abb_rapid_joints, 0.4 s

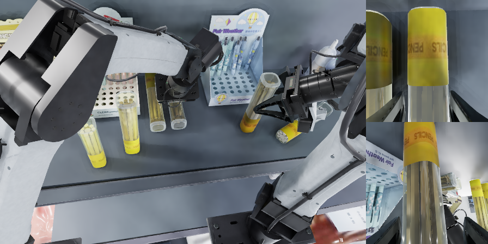R joints -41 93 60 -73 -47 73, 248 -283 115, 34 67 -66, -87 50 6, 64. L joints -49 127 93 -37 -22 -45, 367 -100 17, 47 2 -88, 0 -100 -2, 46. Camera -85 -10 546, 55 -16 -82, -17 -98 8
T_ROB_R: MoveAbsJ [-41.3,93.3,60.4,-73.1,-47.0,72.9], vmax, fine, tool0;
T_ROB_R: g_MoveTo 64.0;
T_ROB_L: MoveAbsJ [-49.5,127.3,92.6,-36.6,-21.7,-45.5], vmax, fine, tool0;
T_ROB_L: g_MoveTo 45.6;

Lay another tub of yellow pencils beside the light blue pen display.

T_ROB_R: MoveAbsJ [-40.8,92.8,60.5,-71.1,-47.4,73.1], vmax, fine, tool0;
T_ROB_R: g_MoveTo 63.3;
T_ROB_L: MoveAbsJ [-48.6,120.3,100.1,-53.4,-17.1,-53.3], vmax, fine, tool0;
T_ROB_L: g_MoveTo 44.6;
